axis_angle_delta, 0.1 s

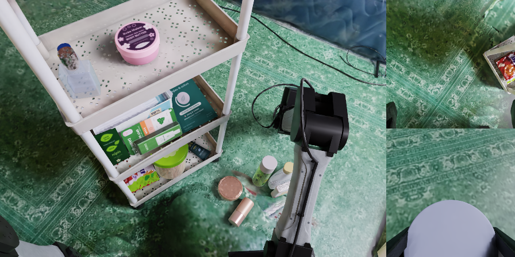R 485 -455 95, 45 -67 -59, -82 -58 2, 65. L 269 395 489, 46 -1 -89, 2 -100 2, 98. Camera -35 -34 945, 49 -2 -87, -4 -100 0

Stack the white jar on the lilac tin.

right position: 1.0 0.0 0.9; rotation: 0.24 -0.93 0.26 2.0; gripper: 6.1
left position: 0.0 0.0 0.0; gripper: 9.8
